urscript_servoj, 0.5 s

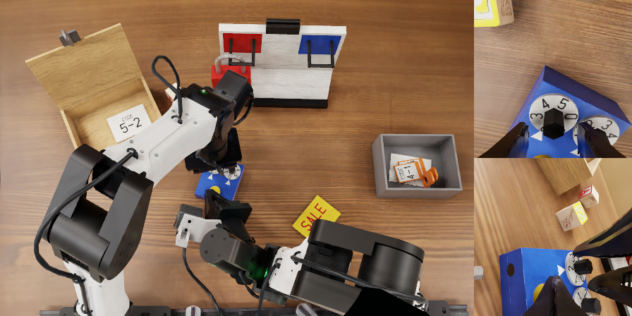R joints 69 113 31 49 40 -35, 238 79 51, 83 38 -41, 54 -35 76, 0. L joints -31 112 75 -54 -1 -40, 301 72 54, 0 0 -100, 17 -99 0, 31. Camera 12 24 910, 33 0 -94, -2 -100 -1
servoj([1.2109, 1.9757, 0.5495, 0.8544, 0.6956, -0.6094]) # right
rq_move(255) # right
servoj([-0.5375, 1.9522, 1.3105, -0.9348, -0.0114, -0.7039]) # left
rq_move(169) # left

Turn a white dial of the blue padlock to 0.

servoj([1.2093, 1.9800, 0.5422, 0.8317, 0.6902, -0.6024]) # right
servoj([-0.5386, 1.9523, 1.3055, -0.9319, -0.0110, -0.7109]) # left
rq_move(239) # left
